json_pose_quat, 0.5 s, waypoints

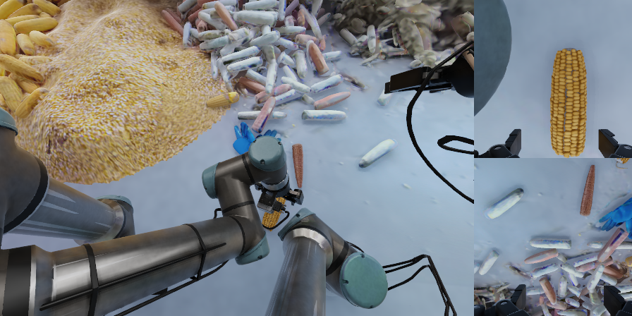R 377 -361 435, 51 -2 -86, -1 100 -3, 88. L 221 -157 82, -13 -28 -95, 40 86 -31, 88. Camera 93 0 753, 38 -2 -93, -1 -100 1
{"right": {"position": [0.377, -0.361, 0.435], "rotation": [0.263, -0.006, 0.965, -0.012], "gripper": 0.088}, "left": {"position": [0.221, -0.157, 0.082], "rotation": [0.034, -0.212, -0.964, 0.154], "gripper": 0.088}}

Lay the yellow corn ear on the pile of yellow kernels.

{"left": {"position": [0.219, -0.156, 0.034], "rotation": [0.036, -0.217, -0.963, 0.153], "gripper": 0.080}}
